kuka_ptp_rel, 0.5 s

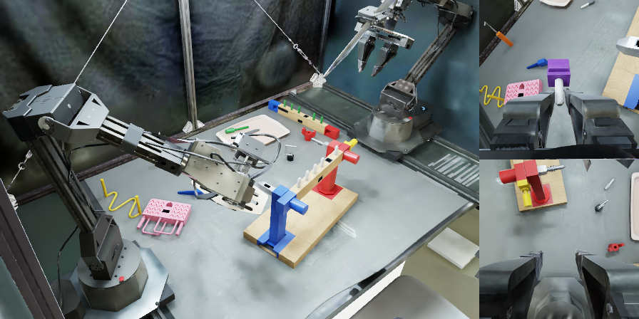R joints -2 -51 28 1 85 -1, -1 -288 303, -1 44 -90, 100 1 -1, 31. L joints -40 -12 41 46 77 -89, -24 204 155, 64 -35 -69, -72 -59 -37, 9. Camera -573 586 755, 63 -49 -60, -62 -79 0

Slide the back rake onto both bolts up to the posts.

L: PTP_REL {A1 3.12, A2 3.59, A3 -10.15, A4 -3.52, A5 5.88, A6 26.04}
L: GRIP(0.0)
